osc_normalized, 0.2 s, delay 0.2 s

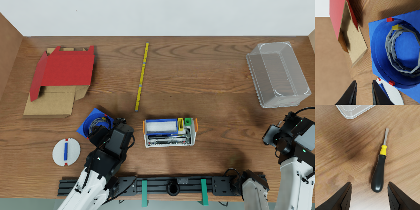R 193 -395 107, 46 -32 -83, -50 -86 5, 41. L 206 300 133, 62 60 -51, -34 -37 -86, 18. Camera 32 53 820, 37 2 -93, 0 -100 -2

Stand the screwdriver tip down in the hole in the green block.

[-0.004, 0.007, -0.018, 0.008, 0.006, -0.002, 0.12, -0.001, -0.002, 0.000, 0.000, 0.000, 0.000, 0.63]
